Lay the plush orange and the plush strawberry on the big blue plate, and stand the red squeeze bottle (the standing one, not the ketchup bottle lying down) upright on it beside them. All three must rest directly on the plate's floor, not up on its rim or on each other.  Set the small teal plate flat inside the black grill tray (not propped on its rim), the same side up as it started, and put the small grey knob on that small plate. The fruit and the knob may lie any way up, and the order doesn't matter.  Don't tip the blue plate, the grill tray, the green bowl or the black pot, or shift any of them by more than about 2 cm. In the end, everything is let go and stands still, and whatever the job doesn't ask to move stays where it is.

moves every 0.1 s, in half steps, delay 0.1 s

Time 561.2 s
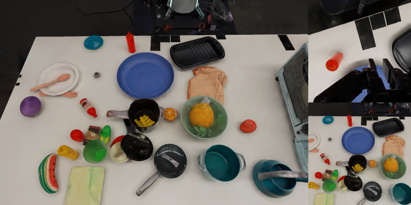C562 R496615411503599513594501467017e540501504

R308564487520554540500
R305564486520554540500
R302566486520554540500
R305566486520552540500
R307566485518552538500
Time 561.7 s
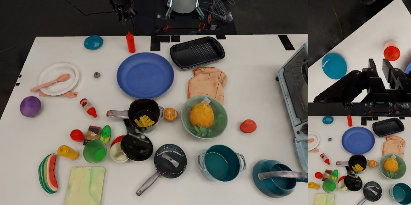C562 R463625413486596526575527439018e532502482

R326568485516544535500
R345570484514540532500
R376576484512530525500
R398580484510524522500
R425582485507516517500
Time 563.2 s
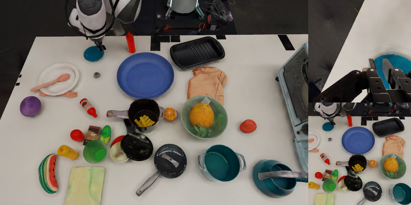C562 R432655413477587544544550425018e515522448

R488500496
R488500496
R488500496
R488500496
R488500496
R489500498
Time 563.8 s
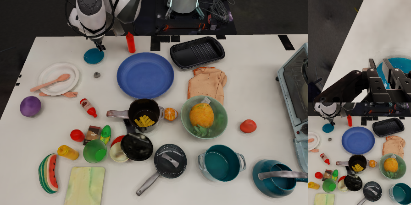C562 R431655413476587544543550424018e515522448

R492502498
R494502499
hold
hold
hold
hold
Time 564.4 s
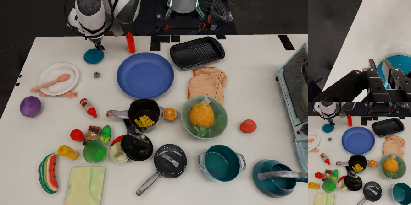C562 R430655412476587544542550424018e515523447

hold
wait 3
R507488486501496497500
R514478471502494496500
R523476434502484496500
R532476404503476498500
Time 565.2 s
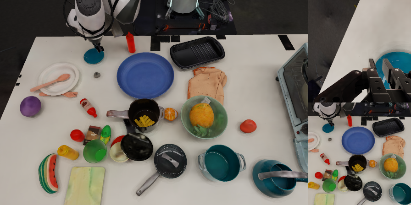C562 R430654410475587543543550425018e515523447

R532484397503474498500
R530492401504474499500
R517506426506480498500
R509514448506486498500
R503518476508490497500
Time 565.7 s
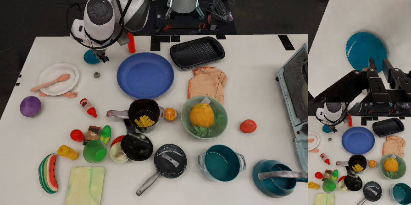C562 R435652391468587537552549429018e517525443

R504516495509494496500
R504510502508494494500
R505502504507496496500
R507496503507496496500
R507492503505496497500
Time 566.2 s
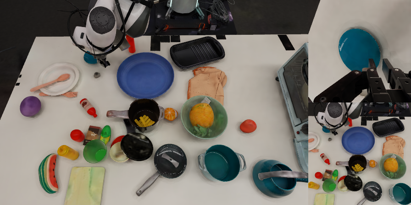C562 R435656389468587538553550431018e517528440

R507492503505496497500
R507492503505496497500
R507492503505496497500
R507492503505496497500
R508492504505496497500
R507494503
R507496503
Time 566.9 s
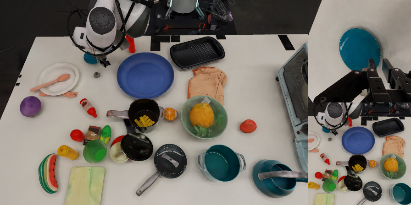C562 R435655389468586538554550433018e517528440

R504496502
R502496503
R502496503
R502496503
R502496503
R504498502
R504498502
R504498502
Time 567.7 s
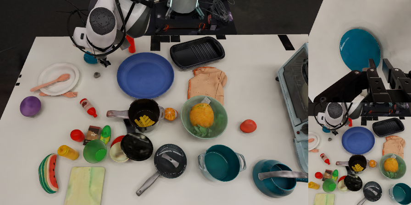C562 R435655389468586539555551434018e517528440

R504498502
R504498502
R504498502
R503498501
R503498501
hold
R501512502
R499526503
R499528503
R498536504
R495542503
R493538500
R489534502
R486528504
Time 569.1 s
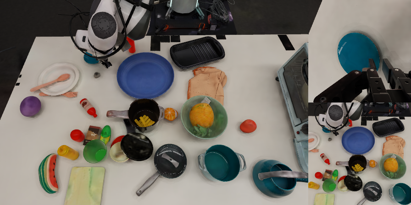C562 R436658391468586541555551435018e517529439

R487522502
R486522504
R486524504
R489524505
R487524506
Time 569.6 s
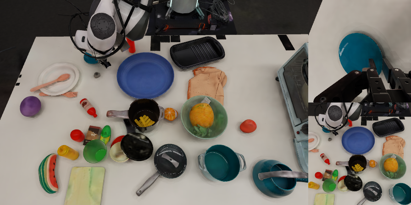C562 R434660392468586541555552434018e516530439

R486524507
R489524505
R489522502
R493520500
R493518497
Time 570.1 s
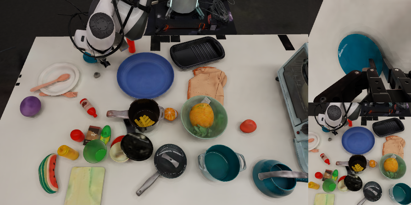C562 R433660394468586541555552434018e516530439

R493518497
R493518497
R493518497
R493518497
R494516499
R496512501
R497508499
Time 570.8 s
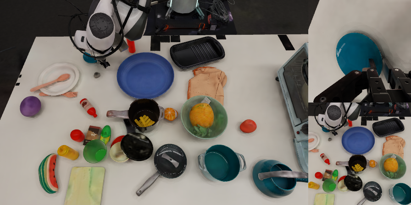C562 R433662393468586539555551434018e515531439

R500508500
R500508500
R500510500499500498482
R500510500499500498482
R500510500499500498485
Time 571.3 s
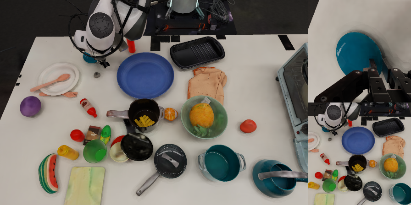C562 R432662393468586539555550434012e515531439

R502510499500500500492
R504490502501502497492
R505472504501502497492
R507448503
R508428504
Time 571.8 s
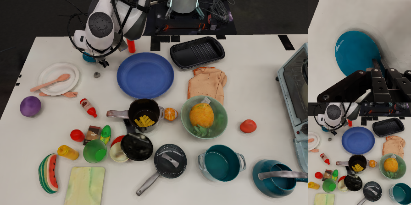C562 R432661393468586539555550434007e515530439

R511414505
R512408507503502498495
R512420507502502499495
R511436505500502500495
R513458505
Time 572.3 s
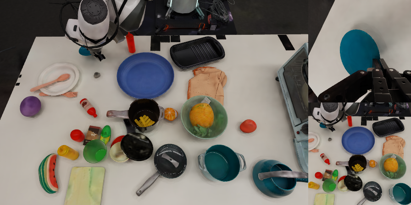C562 R431649392468587538555550433005e517525443

R514476510
R514484510
R514486510
R513486508
R513486508
R513486508
R513486508
R513486508
R513484508
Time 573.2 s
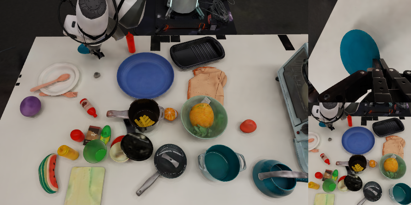C562 R431647392468587537555549433005e517524444

R512486507
R509488506
R506490506
R506492506
R505494504
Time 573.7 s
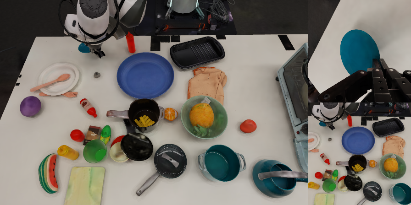C562 R432646393468587538555550433005e518523445

R505494504
R505494504
R505494504
R505494504
R504494502
R503496501
R501496502
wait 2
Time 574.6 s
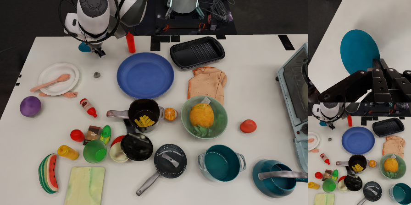C562 R432645393468586539555550433005e518522446

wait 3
R513482501502500499495
R525462505
R547424505502496499495
R565392504502494499495
R597380507500484500495
R622380509499476503495
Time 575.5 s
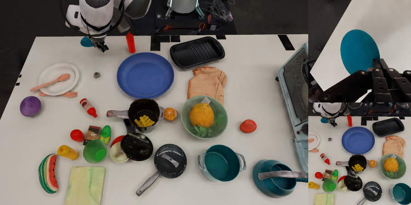C562 R439635393469586540556551434005e522517450

R648412516501466504495
R666444521502462506495
R673476521498460508495
R673492516498460511495
R671500515496460512495
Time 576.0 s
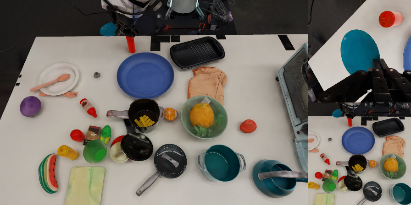C562 R468622393461586534569552449005e534506468

R668500510495458511495
R667500508495458511495
R666498507494458509495
R665496505492458510495
R664496503492458510495
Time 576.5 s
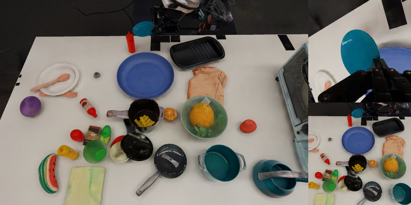C562 R503623396451584523578554470005e541501481

R664496500494458509495
R663496499494460509495
R663508494494460509495
R662524490492462510495
R633570490494466509495
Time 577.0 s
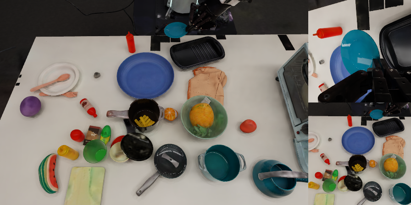C562 R536624397444582507582557492005e546500487

R602614487494470506495
R558648483496478505495
R529666478497486502495
R516652477498492501495
R512632475
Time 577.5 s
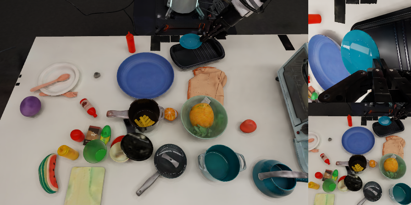C562 R551641399440580496579561505005e551503476

R511600473
R512576468
R512556471498500497495
R512544478
R510534479
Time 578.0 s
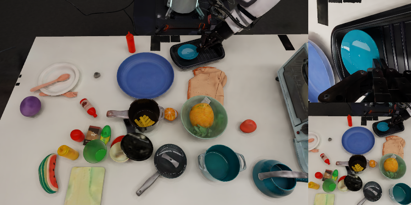C562 R551656399439579497579561507005e555508463

R510526479
R510520476497500495495
R510518476495500496495
R510518476497500495495
R512518478497500495495
R512518478497500495495
R510518479497500495495
R510518479497500495495
R510518479497500495495
R510518479497500495495
R510518479497500495495
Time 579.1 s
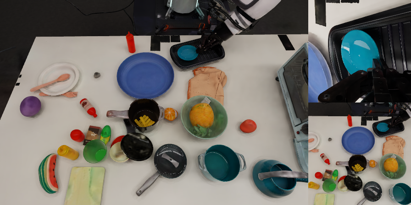C562 R551657399439579497579561507005e555509461

R508516480
R506514484
R504508492
R504504495
R503502498
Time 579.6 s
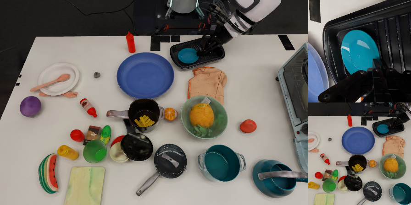C562 R552660397440580497580560507005e555510459

R503500498
R503500498497500499521
R503500498497500499521
R503500498497500499520
R503500498498500501511
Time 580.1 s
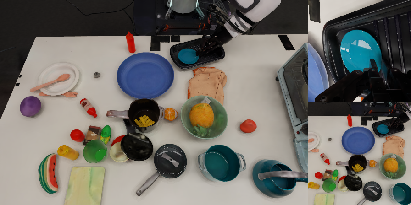C562 R552660397440580497580560506019e555510459

R511478502
R519454507501500502500
R522408497502500499540
R522362493502500496540
R530362441503498486540
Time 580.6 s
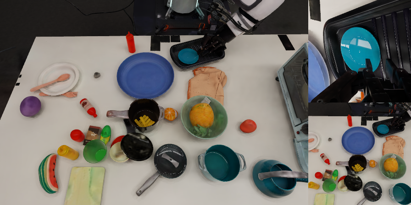C562 R554656396441581497581559505032e555509461

R540378398504496478540
R548422359506496469533
R552462337507498464524
R559492326509498463516
R565512317509498460506
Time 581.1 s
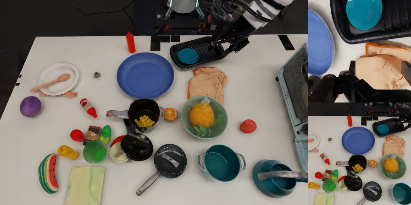C562 R561637377453588494588547505073e552506467

R571522312511498459500
R576522309510496457500
R580518307510496457500
R583514304510496457500
R582510314509496460500
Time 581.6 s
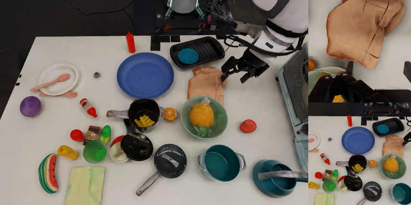C562 R571638340479598496598521505080e552519445

R582510322509494463500
R575514346507494471500
R570518364506494477500
R558526400503494483500
R551528429503494486500
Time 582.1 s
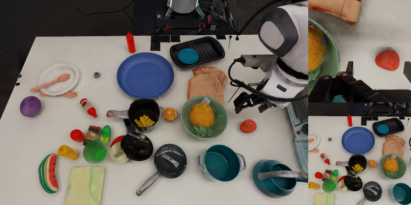C562 R580641312495600497600505505080e553540426

R541526465506494491500
R535516491508494494500
R532502500508494494500
R531492503506494494500
R529486504506492494500
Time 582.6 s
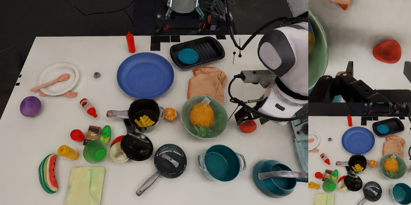C562 R582647305497600499600503504080e554552420

R529484507504492495500
R529486507504492495500
R527486508504494495500
R527488508504494495500
R527488508504494495500
R527488508504494495500
R527488508504494495500
R527488508504494495500
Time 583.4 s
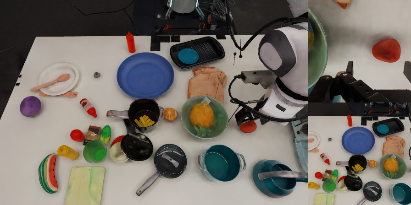C562 R582647305498600499600502505080e554553420

R524488508505494497500
R515490504503496498500
R507494500
hold
hold
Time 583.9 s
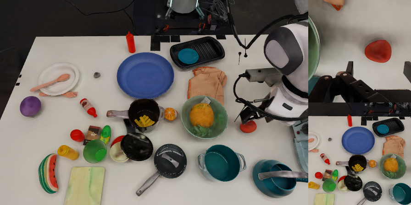C562 R586645306499600500600501507080e555553420

hold
hold
hold
hold
hold
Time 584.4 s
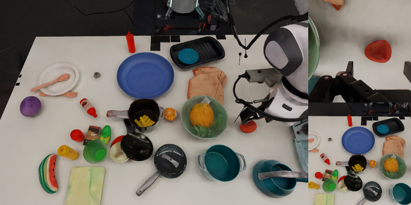C562 R586645306500600501600500507080e555553420

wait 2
R508522497497500499500
R516544494
R518568495
R519586492
R515578490494500499500
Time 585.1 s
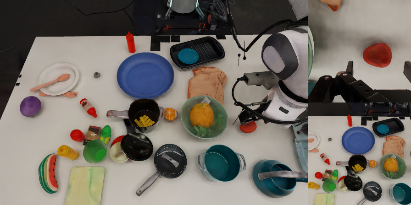C562 R587649306500600502600500508080e556555420

R508564487493502500500
R503542486493502500500
R499526488494502502500
R501512490494502502460
R501504490494502502460
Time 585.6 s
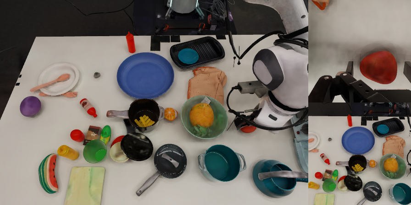C562 R588662307501600502600499508079e556561418

R501500490494502502460
R501500490495502503460
R501500490495502503460
R500500493497502502460
R499482498498502501460
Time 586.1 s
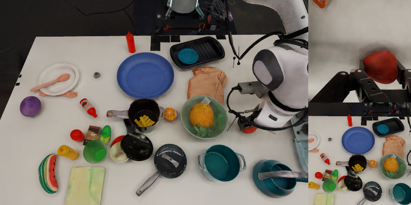C562 R588662306501600501600499508047e557561418

R497466502499502503460
R497438507
R496412512
R495404518
R495406521
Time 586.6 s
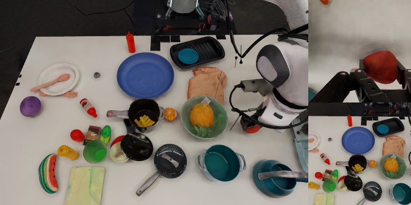C562 R588655305501600499600499508047e557559419

R493428519
R495452518501500502490
R495476518
R496490519
R495496521
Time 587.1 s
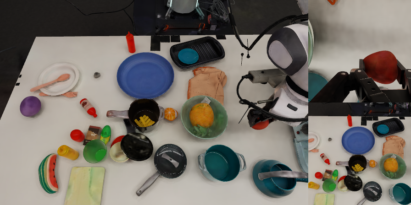C562 R588644304501600498600499508047e556554420

R496494519
R495494518
R495494518
R494496516
R496496515
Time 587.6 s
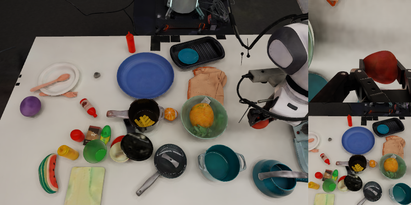C562 R588644305501600498600499508047e556553420

R496498515
R496498515
R496498515
R496498515
R495496513
R495496511
R495498511
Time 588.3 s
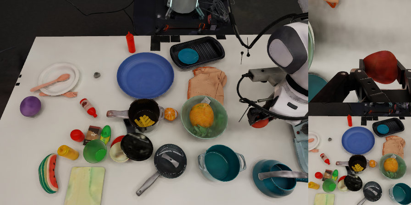C562 R588644305501600499600500508047e556553421

R497498509
R496500508
R496498508
R496498508
R496498508
R496500508
R497500507
